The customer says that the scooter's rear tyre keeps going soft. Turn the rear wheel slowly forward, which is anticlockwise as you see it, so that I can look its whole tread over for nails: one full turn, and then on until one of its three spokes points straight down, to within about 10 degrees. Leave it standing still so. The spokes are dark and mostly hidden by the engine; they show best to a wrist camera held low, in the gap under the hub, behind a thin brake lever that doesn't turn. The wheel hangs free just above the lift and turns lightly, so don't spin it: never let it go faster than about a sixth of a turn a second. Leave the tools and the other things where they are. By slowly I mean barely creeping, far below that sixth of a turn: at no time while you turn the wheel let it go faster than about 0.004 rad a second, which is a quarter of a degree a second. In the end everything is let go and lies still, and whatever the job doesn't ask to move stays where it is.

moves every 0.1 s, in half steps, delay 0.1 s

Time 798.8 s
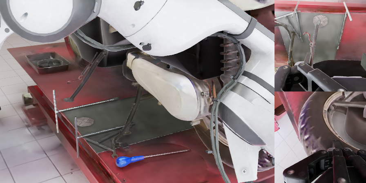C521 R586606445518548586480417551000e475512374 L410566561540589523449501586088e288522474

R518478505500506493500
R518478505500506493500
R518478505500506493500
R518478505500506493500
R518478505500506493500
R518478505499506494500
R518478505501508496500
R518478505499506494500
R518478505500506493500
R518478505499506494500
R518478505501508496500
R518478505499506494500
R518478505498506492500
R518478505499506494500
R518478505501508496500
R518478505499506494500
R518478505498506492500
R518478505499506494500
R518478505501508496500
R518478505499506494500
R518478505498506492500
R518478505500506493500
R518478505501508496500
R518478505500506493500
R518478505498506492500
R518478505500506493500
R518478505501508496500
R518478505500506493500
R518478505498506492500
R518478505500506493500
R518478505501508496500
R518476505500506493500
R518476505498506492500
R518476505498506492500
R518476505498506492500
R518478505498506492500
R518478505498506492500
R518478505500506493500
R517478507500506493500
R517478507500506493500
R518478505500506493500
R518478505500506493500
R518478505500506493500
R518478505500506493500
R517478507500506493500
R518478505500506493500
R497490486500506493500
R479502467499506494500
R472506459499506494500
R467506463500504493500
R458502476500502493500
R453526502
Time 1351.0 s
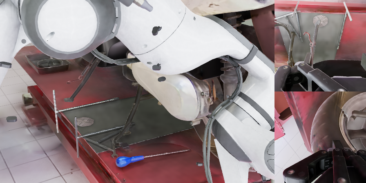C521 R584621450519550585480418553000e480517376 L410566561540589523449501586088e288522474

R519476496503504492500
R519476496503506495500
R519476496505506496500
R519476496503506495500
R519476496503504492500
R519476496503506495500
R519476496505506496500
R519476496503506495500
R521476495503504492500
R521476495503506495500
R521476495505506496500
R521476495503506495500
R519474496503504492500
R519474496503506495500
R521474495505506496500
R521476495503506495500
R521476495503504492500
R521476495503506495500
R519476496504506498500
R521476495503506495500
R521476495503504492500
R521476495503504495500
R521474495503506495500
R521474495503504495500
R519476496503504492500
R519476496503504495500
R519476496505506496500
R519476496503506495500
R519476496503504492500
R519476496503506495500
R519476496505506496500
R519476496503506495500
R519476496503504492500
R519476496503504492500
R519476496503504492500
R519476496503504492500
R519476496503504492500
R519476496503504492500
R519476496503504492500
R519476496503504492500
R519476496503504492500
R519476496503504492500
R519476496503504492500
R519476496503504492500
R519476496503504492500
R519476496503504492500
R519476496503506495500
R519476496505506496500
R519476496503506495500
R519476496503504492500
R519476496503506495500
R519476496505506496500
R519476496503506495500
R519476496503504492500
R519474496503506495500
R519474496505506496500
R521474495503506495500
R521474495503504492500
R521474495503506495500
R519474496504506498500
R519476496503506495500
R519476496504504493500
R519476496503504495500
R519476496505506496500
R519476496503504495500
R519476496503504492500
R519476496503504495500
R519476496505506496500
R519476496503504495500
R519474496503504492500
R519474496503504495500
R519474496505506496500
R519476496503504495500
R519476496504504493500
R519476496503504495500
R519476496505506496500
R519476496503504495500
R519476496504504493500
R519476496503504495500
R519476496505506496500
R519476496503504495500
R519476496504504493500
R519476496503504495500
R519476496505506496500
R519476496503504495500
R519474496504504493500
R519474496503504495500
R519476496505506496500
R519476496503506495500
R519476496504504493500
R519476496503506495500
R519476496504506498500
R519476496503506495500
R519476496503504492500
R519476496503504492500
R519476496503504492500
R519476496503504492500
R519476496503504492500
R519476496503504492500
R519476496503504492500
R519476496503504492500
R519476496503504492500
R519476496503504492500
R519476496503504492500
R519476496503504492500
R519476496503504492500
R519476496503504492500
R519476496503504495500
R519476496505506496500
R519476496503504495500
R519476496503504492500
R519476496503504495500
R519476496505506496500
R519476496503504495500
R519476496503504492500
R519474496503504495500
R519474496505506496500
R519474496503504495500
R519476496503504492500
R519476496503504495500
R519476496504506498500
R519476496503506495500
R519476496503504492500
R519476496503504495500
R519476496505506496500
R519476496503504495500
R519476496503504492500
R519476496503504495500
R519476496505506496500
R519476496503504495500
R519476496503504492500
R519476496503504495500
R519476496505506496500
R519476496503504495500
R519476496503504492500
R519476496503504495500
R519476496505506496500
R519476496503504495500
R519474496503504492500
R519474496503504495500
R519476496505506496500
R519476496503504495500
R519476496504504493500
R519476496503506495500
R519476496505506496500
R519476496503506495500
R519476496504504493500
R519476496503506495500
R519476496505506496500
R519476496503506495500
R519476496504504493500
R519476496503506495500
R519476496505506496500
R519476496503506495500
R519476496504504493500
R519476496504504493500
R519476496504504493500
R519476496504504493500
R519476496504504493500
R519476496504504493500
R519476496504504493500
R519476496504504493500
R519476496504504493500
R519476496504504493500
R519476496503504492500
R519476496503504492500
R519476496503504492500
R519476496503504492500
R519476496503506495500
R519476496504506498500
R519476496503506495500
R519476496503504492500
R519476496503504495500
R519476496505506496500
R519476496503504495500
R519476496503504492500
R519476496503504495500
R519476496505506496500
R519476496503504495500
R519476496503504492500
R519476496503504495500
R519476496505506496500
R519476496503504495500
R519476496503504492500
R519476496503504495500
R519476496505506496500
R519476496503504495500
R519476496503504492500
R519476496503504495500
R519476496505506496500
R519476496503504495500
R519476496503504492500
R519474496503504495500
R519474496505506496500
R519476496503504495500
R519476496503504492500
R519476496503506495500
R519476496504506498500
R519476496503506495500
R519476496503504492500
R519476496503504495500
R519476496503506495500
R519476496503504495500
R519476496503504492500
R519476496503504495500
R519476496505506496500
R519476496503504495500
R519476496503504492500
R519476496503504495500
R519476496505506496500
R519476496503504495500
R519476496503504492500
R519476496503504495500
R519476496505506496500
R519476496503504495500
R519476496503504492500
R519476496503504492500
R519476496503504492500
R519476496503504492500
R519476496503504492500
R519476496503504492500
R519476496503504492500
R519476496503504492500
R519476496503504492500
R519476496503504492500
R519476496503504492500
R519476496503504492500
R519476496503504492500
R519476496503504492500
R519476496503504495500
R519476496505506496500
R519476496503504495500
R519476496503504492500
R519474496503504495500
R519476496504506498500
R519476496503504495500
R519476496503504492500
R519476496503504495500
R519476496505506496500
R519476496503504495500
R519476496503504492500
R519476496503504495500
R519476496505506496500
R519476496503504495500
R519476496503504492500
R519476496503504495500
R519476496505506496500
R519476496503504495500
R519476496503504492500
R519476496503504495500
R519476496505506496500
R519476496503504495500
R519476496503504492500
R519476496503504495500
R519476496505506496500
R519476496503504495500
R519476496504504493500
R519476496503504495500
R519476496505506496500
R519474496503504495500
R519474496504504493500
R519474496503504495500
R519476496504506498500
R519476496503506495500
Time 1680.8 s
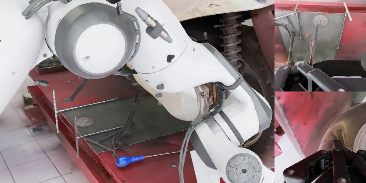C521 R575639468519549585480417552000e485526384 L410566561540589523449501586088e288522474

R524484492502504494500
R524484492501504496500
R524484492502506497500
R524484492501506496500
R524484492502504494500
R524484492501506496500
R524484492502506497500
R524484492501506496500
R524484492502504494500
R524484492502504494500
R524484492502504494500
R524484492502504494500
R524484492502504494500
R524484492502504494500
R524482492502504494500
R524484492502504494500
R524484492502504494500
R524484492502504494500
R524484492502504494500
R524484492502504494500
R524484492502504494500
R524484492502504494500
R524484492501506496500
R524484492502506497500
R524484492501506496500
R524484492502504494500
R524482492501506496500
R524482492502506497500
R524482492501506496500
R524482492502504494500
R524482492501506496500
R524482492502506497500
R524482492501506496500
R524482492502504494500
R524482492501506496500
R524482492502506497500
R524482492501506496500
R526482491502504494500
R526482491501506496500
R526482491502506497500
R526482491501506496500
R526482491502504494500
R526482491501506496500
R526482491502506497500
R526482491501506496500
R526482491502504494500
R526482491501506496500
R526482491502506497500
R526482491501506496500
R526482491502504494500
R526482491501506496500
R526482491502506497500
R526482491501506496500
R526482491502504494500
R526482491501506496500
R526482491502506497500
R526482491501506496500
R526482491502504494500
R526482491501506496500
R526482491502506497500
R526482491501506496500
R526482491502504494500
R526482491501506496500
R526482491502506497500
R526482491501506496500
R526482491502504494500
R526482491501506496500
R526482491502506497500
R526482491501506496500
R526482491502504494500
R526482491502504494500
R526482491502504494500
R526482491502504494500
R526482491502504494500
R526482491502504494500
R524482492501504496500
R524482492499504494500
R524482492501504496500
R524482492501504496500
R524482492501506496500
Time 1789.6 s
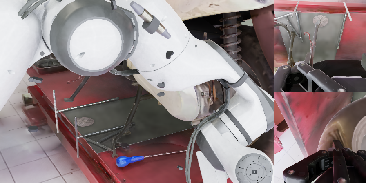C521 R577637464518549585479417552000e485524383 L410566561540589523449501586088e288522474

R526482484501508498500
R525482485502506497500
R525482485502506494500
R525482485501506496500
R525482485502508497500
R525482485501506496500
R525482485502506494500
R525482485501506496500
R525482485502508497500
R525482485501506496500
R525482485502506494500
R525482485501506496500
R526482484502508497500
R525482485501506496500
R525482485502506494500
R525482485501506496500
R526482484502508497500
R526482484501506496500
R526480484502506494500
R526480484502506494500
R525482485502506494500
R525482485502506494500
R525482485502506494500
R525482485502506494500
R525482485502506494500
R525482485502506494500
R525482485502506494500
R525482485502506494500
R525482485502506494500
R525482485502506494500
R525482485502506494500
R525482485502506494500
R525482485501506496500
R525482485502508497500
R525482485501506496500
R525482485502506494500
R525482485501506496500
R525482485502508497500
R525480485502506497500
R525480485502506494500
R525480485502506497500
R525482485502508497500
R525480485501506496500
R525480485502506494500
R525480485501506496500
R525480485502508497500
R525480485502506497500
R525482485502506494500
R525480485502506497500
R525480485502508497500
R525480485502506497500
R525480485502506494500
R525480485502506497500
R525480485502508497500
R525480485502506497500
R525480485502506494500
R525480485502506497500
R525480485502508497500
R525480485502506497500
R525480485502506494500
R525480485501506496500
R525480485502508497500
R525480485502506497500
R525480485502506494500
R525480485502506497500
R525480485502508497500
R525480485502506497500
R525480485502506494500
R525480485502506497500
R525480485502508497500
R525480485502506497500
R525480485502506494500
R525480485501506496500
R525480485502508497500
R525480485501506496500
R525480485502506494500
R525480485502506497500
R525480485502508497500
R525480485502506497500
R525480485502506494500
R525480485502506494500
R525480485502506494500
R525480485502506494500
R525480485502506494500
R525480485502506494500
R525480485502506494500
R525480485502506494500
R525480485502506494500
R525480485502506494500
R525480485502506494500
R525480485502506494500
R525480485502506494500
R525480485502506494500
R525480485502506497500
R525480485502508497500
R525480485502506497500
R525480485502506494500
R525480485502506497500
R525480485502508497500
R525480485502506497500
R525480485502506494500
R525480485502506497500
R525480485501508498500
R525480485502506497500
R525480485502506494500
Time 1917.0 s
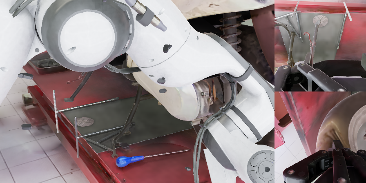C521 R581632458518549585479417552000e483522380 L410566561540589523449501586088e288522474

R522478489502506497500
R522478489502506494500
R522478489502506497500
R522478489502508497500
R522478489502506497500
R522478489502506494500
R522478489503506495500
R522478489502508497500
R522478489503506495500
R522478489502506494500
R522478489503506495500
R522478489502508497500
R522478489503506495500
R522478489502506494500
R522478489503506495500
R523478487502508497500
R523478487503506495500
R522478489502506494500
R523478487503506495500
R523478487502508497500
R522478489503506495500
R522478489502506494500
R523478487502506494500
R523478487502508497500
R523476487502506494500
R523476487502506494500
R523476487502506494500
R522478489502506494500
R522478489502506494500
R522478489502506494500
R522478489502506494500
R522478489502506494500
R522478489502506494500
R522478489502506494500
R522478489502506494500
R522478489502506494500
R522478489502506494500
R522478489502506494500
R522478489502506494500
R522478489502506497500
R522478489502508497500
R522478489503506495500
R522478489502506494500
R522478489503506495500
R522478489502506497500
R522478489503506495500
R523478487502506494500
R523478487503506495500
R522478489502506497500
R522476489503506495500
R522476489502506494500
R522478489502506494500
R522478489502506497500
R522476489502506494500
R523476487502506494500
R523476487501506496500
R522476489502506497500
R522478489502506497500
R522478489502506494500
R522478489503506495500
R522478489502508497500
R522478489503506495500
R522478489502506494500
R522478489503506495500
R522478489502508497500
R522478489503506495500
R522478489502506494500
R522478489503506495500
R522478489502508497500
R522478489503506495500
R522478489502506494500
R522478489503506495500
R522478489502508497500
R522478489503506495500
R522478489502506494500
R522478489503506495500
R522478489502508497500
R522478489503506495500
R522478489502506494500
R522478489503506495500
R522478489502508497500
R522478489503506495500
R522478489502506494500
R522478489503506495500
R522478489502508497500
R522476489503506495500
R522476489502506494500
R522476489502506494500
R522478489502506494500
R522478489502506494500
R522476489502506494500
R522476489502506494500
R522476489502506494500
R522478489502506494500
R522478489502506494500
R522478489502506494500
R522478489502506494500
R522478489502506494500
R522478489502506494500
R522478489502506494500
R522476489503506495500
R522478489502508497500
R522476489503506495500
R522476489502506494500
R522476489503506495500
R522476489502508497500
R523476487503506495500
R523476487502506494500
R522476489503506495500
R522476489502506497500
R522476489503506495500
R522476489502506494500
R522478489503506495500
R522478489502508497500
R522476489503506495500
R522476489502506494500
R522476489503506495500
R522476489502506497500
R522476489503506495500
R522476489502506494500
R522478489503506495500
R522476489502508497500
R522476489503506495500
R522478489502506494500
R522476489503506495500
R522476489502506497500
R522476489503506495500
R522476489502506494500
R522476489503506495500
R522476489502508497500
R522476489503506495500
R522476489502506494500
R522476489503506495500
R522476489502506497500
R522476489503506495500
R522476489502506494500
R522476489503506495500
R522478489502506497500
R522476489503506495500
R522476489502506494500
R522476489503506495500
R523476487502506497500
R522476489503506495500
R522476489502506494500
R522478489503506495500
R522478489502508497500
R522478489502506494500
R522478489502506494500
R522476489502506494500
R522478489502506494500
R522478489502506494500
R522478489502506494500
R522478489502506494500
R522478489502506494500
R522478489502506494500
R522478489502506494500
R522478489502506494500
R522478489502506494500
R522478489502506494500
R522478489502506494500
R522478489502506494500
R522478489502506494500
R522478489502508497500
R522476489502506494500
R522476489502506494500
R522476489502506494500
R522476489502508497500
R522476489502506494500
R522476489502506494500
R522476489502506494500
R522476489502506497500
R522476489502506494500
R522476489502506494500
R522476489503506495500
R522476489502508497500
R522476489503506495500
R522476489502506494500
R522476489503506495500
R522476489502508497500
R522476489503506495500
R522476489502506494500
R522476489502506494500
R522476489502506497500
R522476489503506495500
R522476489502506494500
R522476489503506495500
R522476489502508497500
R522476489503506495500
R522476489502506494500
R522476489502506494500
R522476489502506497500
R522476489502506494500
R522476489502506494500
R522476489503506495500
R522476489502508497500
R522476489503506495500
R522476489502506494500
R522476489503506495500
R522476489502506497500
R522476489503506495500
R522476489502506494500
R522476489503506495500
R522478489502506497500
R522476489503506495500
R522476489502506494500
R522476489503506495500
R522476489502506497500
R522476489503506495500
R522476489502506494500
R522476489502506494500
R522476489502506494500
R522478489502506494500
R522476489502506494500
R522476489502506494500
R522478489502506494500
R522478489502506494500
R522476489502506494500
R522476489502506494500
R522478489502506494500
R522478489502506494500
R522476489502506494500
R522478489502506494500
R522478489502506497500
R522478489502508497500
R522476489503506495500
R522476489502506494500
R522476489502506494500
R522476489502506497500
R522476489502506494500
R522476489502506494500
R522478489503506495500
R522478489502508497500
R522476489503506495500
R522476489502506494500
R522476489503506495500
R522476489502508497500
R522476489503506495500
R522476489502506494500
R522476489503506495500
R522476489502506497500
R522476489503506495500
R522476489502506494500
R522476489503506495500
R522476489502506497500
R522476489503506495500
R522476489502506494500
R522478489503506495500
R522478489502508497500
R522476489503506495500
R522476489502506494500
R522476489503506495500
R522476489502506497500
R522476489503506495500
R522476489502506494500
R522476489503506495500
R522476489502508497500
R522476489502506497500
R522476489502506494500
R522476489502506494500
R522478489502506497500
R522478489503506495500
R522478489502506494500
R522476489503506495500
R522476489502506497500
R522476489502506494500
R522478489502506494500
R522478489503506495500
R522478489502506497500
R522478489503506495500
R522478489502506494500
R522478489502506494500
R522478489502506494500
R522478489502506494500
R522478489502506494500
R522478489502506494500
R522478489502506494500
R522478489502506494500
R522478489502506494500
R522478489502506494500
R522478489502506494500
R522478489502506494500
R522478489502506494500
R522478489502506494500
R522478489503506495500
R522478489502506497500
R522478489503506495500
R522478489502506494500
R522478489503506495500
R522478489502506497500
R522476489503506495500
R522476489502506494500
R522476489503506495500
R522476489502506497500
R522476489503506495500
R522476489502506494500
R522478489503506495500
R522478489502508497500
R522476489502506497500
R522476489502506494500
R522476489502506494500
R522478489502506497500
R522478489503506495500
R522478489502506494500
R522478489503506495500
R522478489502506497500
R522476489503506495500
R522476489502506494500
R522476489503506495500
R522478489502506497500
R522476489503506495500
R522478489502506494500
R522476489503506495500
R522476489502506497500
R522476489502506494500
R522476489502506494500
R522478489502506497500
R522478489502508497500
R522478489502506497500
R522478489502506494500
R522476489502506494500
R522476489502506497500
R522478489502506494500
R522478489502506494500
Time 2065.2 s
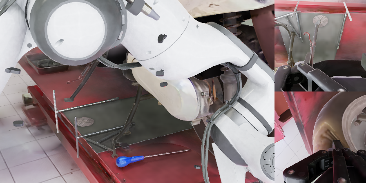C521 R584625452518550585480417553000e482519377 L410566561540589523449501586088e288522474

R520476492503506495500
R520476492502506497500
R520476492503506495500
R520476492503504492500
R520476492503506495500
R520476492502506497500
R520476492503506495500
R520476492503504492500
R520476492503504492500
R520476492503504492500
R520476492503504492500
R520476492503504492500
R520476492503504492500
R520476492503504492500
R520476492503504492500
R520476492503504492500
R520476492503504492500
R520476492503504492500
R520476492503504492500
R520476492503504492500
R520476492503504492500
R520476492503506495500
R520476492503506495500
R520476492503506495500
R520476492503504492500
R520476492503506495500
R520474492503506495500
R520474492503506495500
R520474492503504492500
R520474492503506495500
R520474492502506497500
R520474492503506495500
R520474492503504492500
R520476492503506495500
R520476492503506495500
R520476492503506495500
R520476492503504492500
R520476492503506495500
R520476492503506495500
R520474492503506495500
R520474492503504492500
R520474492503506495500
R520474492503506495500
R520474492503506495500
R520474492503504492500
R520474492503506495500
R520474492502506497500
R520474492503506495500
R520474492503504492500
R520476492503506495500
R520476492503506495500
R520476492503506495500
R520474492503504492500
R520474492503506495500
R520474492503506495500
R520474492503506495500
R520474492503504492500
R520474492503506495500
R520474492502506497500
R520474492503506495500
R520474492503504492500
R520476492503506495500
R520476492503506495500
R520476492503506495500
R520476492503504492500
R520474492503506495500
R520474492503506495500
R520474492503506495500
R520474492503504492500
R520474492503504492500
R520474492503504492500
R520476492503504492500
R520476492503504492500
R520476492503504492500
R520476492503504492500
R520476492503504492500
R520476492503504492500
R520476492503504492500
R520476492503504492500
R520476492503504492500
R520476492503504492500
R520476492503504492500
R520476492503506495500
R520476492502506497500
R520476492503506495500
R520476492503504492500
R520476492503506495500
R520476492502506497500
R520476492503506495500
R520476492503504492500
R520476492503506495500
R520474492503506495500
R520474492503506495500
R520474492503504492500
R520474492503506495500
R520474492503506495500
R520474492503506495500
R520474492503504492500
R520474492503506495500
R520474492502506497500
R520474492503506495500
R520474492503504492500
R520474492503506495500
R520476492503506495500
R520476492503506495500
R520474492503504492500
R520474492503506495500
R520476492503506495500
R520474492503506495500
R520474492503504492500
R520474492503506495500
R520474492502506497500
R520474492503506495500
R520474492503504492500
R520476492503506495500
R520476492503506495500
R520476492503506495500
R520476492503504492500
R520474492503506495500
R520474492503506495500
R520474492503506495500
R520474492503504492500
R520474492503506495500
R520474492503506495500
R520474492503506495500
R520474492503504492500
R520474492503506495500
R520474492502506497500
R520474492503506495500
R520474492503504492500
R520476492503504492500
R520476492503504492500
R520476492503504492500
R520476492503504492500
R520476492503504492500
R520476492503504492500
R520476492503504492500
R520476492503504492500
R520476492503504492500
R520476492503504492500
R520476492503504492500
R520476492503504492500
R520476492503504492500
R520476492503506495500
R520476492503506495500
R520476492503506495500
R520476492503504492500
R520474492503506495500
R520474492503506495500
R520474492503506495500
R520474492503504492500
R520474492503506495500
R520474492503506495500
R520474492503506495500
R520474492503504492500
R520474492503506495500
R520474492502506497500
R520474492503506495500
R520474492503504492500
R520474492503506495500
R520476492503506495500
R520476492503506495500
R520474492503504492500
R520474492503506495500
R520474492503506495500
R520474492503506495500
R520474492503504492500
R520474492503506495500
R520474492502506497500
R520474492503506495500
R520474492503504492500
R520476492503506495500
R520476492503506495500
R520476492503506495500
R520476492503504492500
R520474492503506495500
R520474492503506495500
R520474492503506495500
R520474492503504492500
R520474492503506495500
R520474492503506495500
R520474492503506495500
R520474492503504492500
R520474492503506495500
R520474492503506495500
R520474492503506495500
R520474492503504492500
R520474492503506495500
R520474492502506497500
R520474492503506495500
R520474492503504492500
R520474492503504492500
R520476492503504492500
R520476492503504492500
R520476492503504492500
R520476492503504492500
R520476492503504492500
R520476492503504492500
R520476492503504492500
R520476492503504492500
R520476492503504492500
R520476492503504492500
R520476492503504492500
R520476492503504492500
R520476492503506495500
R520476492502506497500
R520476492503506495500
R520476492503504492500
R520476492503506495500
R520474492503506495500
R520474492503506495500
R520476492503504492500
R520474492503506495500
R520474492503506495500
R520474492503506495500
R520474492503504492500
R520474492503506495500
R520474492503506495500
R520474492503506495500
R520474492503504492500
R520474492503506495500
R520474492502506497500
R520474492503506495500
R520474492503504492500
R520474492503506495500
R520476492503506495500
R520476492503506495500
R520474492503504492500
R520474492503506495500
R520474492503506495500
R520474492503506495500
R520474492503504492500
R520474492503506495500
R520474492502506497500
R520474492503506495500
R520474492503504492500
R520476492503506495500
R520476492503506495500
R520476492503506495500
R520476492503504492500
R520474492503506495500
R520474492503506495500
R520474492503506495500
R520474492503504492500
R520474492503506495500
R520474492503506495500
R520474492503506495500
R520474492503504492500
R520474492503506495500
R520474492502506497500
R520474492503506495500
R520474492503504492500
R520476492503504492500
R520476492503504492500
R520476492503504492500
R520476492503504492500
R520476492503504492500
R520476492503504492500
R520476492503504492500
R520476492503504492500
R520476492503504492500
R520476492503504492500
R520476492503504492500
R520476492503504492500
R520476492503504492500
R520476492503506495500
R520476492503506495500
R520476492503506495500
R520476492503504492500
R520476492503506495500
R520476492502506497500
R520476492503506495500
R520476492503504492500
R520476492503506495500
R520474492503506495500
R520474492503506495500
R520474492503504492500
R520474492503506495500
R520474492503506495500
R520474492503506495500
R520474492503504492500
R520474492503506495500
R520474492503506495500
R520474492503506495500
R520474492503504492500
R520474492503506495500
R520474492502506497500
R520474492503506495500
R520474492503504492500
R520476492503506495500
R520476492503506495500
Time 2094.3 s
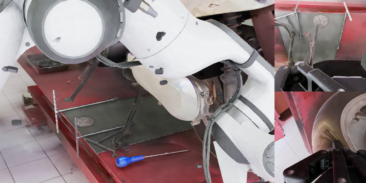C521 R584623451518550585480418553000e481519377 L410566561540589523449501586088e288522474

R520476492503506495500
R520476492503504492500
R520474492503506495500
R520474492503506495500
R520474492503506495500
R520474492503504492500
R520474492503506495500
R520474492503506495500
R520474492503506495500
R520474492503504492500
R520474492503506495500
R520474492502506497500
R520474492503506495500
R520474492503504492500
R520476492503506495500
R519476494502506497500
R520476492503506495500
R520476492503504492500
R520476492503506495500
R520476492503506495500
R520476492503506495500
R520474492503504492500
R520474492503504492500
R520474492503504492500
R519476494503504492500
R519476494503504492500
R519476494503504492500
R519476494503504492500
R519476494503504492500
R519476494503504492500
R519476494503504492500
R519476494503504492500
R519476494503504492500
R519476494503504492500
R519476494503504492500
R519476494503506495500
R519476494504506498500
R519476494503506495500
R519476494503504492500
R519476494503506495500
R519476494503506495500
R519476494503506495500
R519476494503504492500
R520476492503506495500
R520476492503506495500
R520476492503506495500
R520474492503504492500
R520474492503506495500
R520474492503506495500
R520474492503506495500
R520474492503504492500
R520474492503506495500
R520474492503506495500
R520474492503506495500
R520474492503504492500
R520474492503506495500
R520474492503506495500
R520474492503506495500
R520474492503504492500
R520474492503506495500
R520474492503506495500
R519474494503506495500
R519474494503504492500
R520474492503506495500
R520474492503506495500
R520474492503506495500
R520474492503504492500
R520474492503506495500
R520474492503506495500
R520474492503506495500
R520474492503504492500
R520474492503506495500
R520474492503506495500
R520474492503506495500
R520474492503504492500
R520474492503506495500
R520474492502506497500
R520474492503506495500
R520474492503504492500
R519476494503506495500
R519476494503506495500
R519476494503506495500
R519474494503504492500
R519474494503504492500
R519474494503504492500
R519474494503504492500
R519476494503504492500
R519476494503504492500
R519474494503504492500
R519476494503504492500
R519476494503504492500
R519476494503504492500
R519476494503504492500
R519476494503504492500
R519476494503504492500
R519476494503504492500
R519474494503506495500
R519474494504506498500
R519474494503506495500
R520474492503504492500
R520474492503506495500
R519474494503506495500
R519474494503506495500
R519474494503504492500
R520474492503506495500
R520474492503506495500
R520474492503506495500
R520474492503504492500
R520474492503506495500
R520474492503506495500
R519474494503506495500
R519474494503504492500
R520474492503506495500
R520474492503506495500
R520474492503506495500
R520474492503504492500
R520474492503506495500
R520474492503506495500
R519474494503506495500
R520474492503504492500
R520474492503506495500
R520474492503506495500
R520474492503506495500
R519474494503504492500
R520474492503506495500
R520474492503506495500
R520474492503506495500
R520474492503504492500
R520474492503506495500
R520474492503506495500
R519474494503506495500
R519474494503504492500
R520474492503506495500
R520474492503506495500
R520474492503506495500
R520474492503504492500
R520474492503506495500
R520474492503506495500
R520474492503506495500
R520474492503504492500
R520474492503506495500
R520474492503506495500
R520474492503506495500
R519474494503504492500
R519474494503504492500
R519474494503504492500
R519474494503504492500
R519474494503504492500
R519474494503504492500
R519474494503504492500
R519474494503504492500
R519474494503504492500
R519474494503504492500
R519474494503504492500
R519474494503504492500
R519474494503504492500
R519474494503504492500
R519474494503506495500
R519474494502506497500
R519474494503506495500
R519474494503504492500
R519474494503506495500
R519474494502506497500
R519474494503506495500
R519474494503504492500
R519474494503506495500
R519474494503506495500
R519474494503506495500
R519474494503504492500
R519474494503506495500
R519474494503506495500
R519474494503506495500
R519474494503504492500
R519474494503506495500
R519474494503506495500
R519474494503506495500
R519474494503504492500
R519474494503506495500
R519474494503506495500
R519474494503506495500
R519474494503504492500
R520474492503506495500
R519474494503506495500
R519474494503506495500
R519474494503504492500
R520474492503506495500
R520474492503506495500
R520474492503506495500
R520474492503504492500
R520474492503506495500
R520474492503506495500
R520474492503506495500
R520474492503504492500
R520474492503506495500
R520474492502506497500
R519474494503506495500
R519474494503504492500
R519474494503506495500
R519474494503506495500
R519474494503506495500
R519474494503504492500
R519474494503506495500
R519474494503506495500
R519474494503506495500
R519474494503504492500
R519474494503504492500
R519474494503504492500
R519474494503504492500
R519474494503504492500
R519474494503504492500
R519474494503504492500
R519474494503504492500
R519474494503504492500
R519474494503504492500
R519474494503504492500
R519474494503504492500
R519474494503504492500
R519474494503504492500
R519474494503506495500
R519474494504506498500
R519474494503506495500
R519474494503504492500
R519474494503506495500
R519474494503506495500
R519474494503506495500
R519474494503504492500
R519474494503506495500
R519474494503506495500
R519474494503506495500
R519474494503504492500
R519474494503506495500
R519474494503506495500
R519474494503506495500
R519474494503504492500
R519474494503506495500
R519474494503506495500
R519474494503506495500
R519474494503504492500
R519474494503506495500
R520474492503506495500
R519474494503506495500
R519474494503504492500
R520474492503506495500
R520474492503506495500
R520474492503506495500
R520474492503504492500
R520474492503506495500
R520474492503506495500
R519474494503506495500
R519474494503504492500
R520474492503506495500
R520474492503506495500
R520474492503506495500
R520474492503504492500
R520474492503506495500
R519474494503506495500
R519474494503506495500
R519474494503504492500
R519474494503506495500
R519474494503506495500
R519474494503506495500
R519474494503504492500
R520474492503506495500
R519474494503506495500
R520474492503506495500
R520474492503504492500
R520474492503504492500
R520474492503504492500
R519474494503504492500
R519474494503504492500
R519474494503504492500
R519474494503504492500
R519474494503504492500
R519474494503504492500
R519474494503504492500
R519474494503504492500
R519474494502504494500
R519474494502504494500
R519474494503504495500
R519476494503504495500
